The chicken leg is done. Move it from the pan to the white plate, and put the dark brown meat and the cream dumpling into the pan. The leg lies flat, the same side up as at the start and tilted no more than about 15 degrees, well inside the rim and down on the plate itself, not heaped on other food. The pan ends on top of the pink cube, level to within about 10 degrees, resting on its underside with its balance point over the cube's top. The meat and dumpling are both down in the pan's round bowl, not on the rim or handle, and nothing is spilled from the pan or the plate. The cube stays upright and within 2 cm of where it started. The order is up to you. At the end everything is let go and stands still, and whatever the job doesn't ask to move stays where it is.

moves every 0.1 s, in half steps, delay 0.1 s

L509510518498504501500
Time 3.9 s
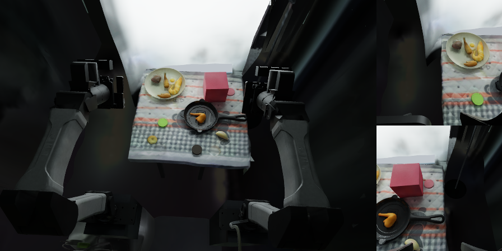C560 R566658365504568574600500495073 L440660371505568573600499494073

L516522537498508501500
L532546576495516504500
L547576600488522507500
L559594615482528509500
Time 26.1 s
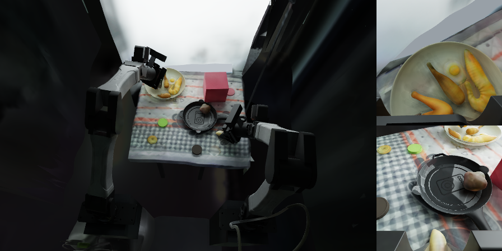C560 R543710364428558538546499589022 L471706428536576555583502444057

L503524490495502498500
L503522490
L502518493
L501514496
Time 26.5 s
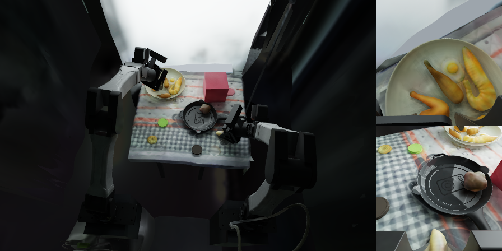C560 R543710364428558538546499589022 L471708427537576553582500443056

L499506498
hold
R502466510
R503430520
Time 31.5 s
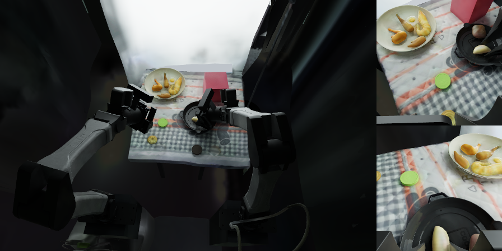C560 R519709379425559530539502592037 L467688366539571558584500445056

R543392542505490490500
R590382542510478481500
R641412531516466473505
R671444537526456467505
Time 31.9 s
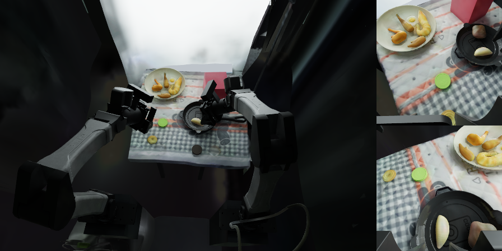C560 R529696376430570515534515593037 L467688366539571558584500445056

R661480543528450466500
R646500545527448464500
R594512547530458472500
R550518543528468479500
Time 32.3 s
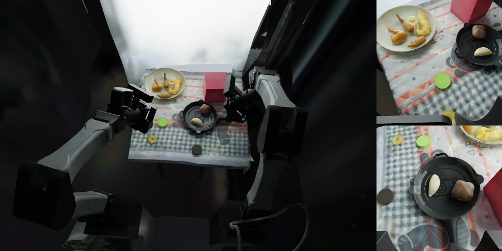C560 R552697378439579503517509598041 L467688366539571558584500445056

R521508528521480488500
R513500525514488493500
R509492520513492495500
R507490519512496498500
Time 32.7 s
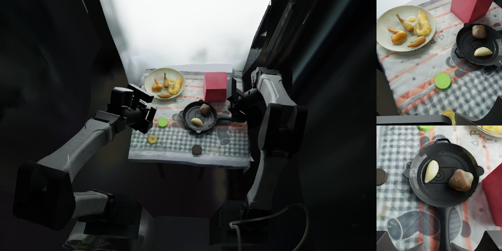C560 R554699379442581503511505599041 L467688366539571558584500445056

R507490519510496498500
R505490515508496499500
R505490513508498497500
R503490514506498498500
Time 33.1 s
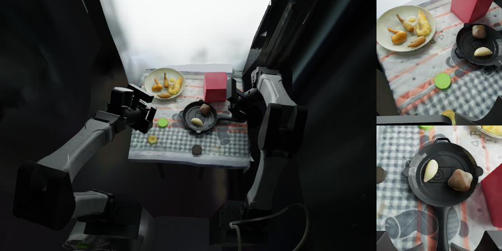C560 R554699380442581503509502600041 L467688366539571558584500445056

R503492509
R501494508
hold
hold
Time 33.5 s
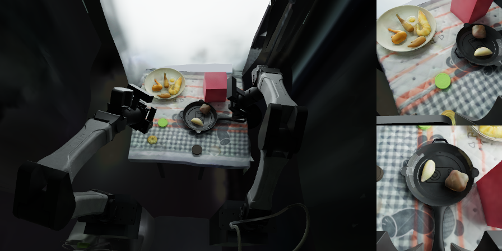C560 R555698382443582505509500600041 L467688366539571558584500445056

hold
R489518498501502502500
R478536497
R467554491498504501500
R458560477491504503500
R461550476488506502500
